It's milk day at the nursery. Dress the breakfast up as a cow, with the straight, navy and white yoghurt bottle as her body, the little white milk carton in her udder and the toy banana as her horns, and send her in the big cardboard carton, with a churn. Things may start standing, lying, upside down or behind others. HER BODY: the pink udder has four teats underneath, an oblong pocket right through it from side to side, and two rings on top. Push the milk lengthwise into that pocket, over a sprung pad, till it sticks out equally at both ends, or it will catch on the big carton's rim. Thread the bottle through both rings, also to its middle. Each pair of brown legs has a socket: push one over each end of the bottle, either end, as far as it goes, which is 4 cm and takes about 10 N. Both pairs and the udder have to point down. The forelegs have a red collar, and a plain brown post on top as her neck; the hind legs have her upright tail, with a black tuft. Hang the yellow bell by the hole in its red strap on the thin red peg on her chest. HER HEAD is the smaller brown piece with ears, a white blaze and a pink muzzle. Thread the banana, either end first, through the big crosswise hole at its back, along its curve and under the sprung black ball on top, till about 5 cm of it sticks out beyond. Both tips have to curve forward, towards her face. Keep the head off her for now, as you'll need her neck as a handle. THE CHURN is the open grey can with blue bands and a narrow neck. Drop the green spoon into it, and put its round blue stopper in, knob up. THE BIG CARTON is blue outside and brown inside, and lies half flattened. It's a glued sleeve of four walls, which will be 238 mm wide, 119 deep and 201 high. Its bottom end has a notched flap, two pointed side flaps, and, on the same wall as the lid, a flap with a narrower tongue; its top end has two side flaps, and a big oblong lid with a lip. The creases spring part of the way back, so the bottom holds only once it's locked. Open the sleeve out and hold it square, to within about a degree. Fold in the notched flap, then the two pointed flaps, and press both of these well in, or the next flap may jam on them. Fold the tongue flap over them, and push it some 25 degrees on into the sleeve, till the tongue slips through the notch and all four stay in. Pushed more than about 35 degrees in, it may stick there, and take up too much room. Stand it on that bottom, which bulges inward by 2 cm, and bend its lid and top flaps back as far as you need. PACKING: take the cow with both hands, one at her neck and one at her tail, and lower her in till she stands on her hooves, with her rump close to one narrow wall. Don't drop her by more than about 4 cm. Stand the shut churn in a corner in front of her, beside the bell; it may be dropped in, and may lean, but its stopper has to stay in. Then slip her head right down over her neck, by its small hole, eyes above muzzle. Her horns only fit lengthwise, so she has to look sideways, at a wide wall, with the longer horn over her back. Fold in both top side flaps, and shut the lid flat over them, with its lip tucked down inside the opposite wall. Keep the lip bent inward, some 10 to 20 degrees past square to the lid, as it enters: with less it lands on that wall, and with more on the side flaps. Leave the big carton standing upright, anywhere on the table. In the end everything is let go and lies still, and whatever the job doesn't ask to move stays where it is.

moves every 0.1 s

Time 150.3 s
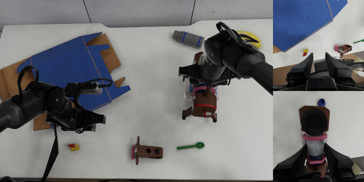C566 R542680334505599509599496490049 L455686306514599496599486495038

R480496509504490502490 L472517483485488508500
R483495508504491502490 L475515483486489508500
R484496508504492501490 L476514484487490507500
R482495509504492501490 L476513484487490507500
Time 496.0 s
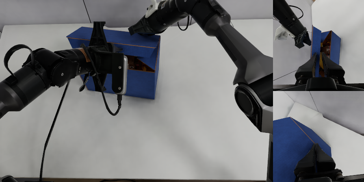C566 R493661369447581524577533555000 L484647341545568557498565424017

R497509497 L494530494492499503500
R497509497 L494528496493499503500
R497509497 L494527497494499503500
R497509497 L494525498494499503500
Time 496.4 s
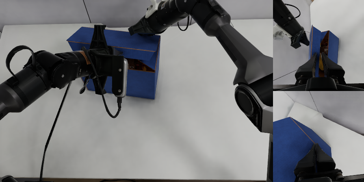C566 R493661369447581524577534555000 L484649340546570555498563422017

R497508497 L494523499495499503500
R498507497 L494522500495499503500
R498507497 L494521500495498503500
R498507497 L494521500495498503500
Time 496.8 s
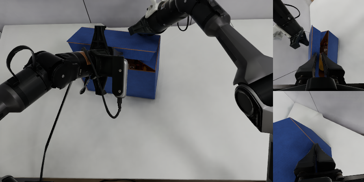C566 R493661369447581525577534554000 L484649340546570555498563422017

R498507497 L494521500495498503500
R498507496 L494521500496499503500
R498506497 L494521500496499503500
R498506497 L494521500496499504500
R498506496 L494521500496499504500
R498506496 L494521500496499503500
R498506497 L494521500496499503500
R498506497 L494521500496499503500
R500500500500500500500 L500500500500500500500
hold
L499502500
L498503501
L499502501
L500501500
L500500500
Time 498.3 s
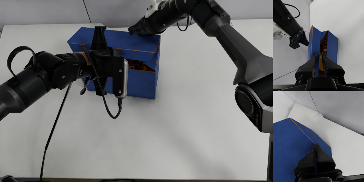C566 R493661369447581525577534554000 L484650340546570555499562422017

hold
hold
hold
L499502500
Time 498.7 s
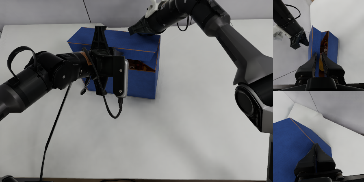C566 R493661369447581525577534554000 L485649340546570555499562422017

L499502500
L499502500
L499502500
hold
L499502500
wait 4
L499503499
L500504499
L499506498
L499508497
L499510496
L499511495
L498513496
L498514498498500501500
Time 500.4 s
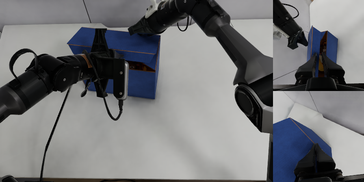C566 R493661369447581525577534554000 L485651339546570555499562422017

L497513499497500502500
L497513499497500502500
L498513499497500502500
L498513499497500502500
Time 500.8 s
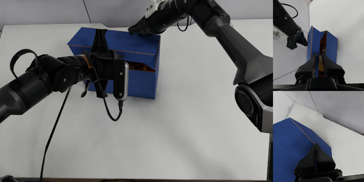C566 R493661369447581525577534554000 L484651339545570555498562422017

L498512499
L498511500
L498510500
L498510500
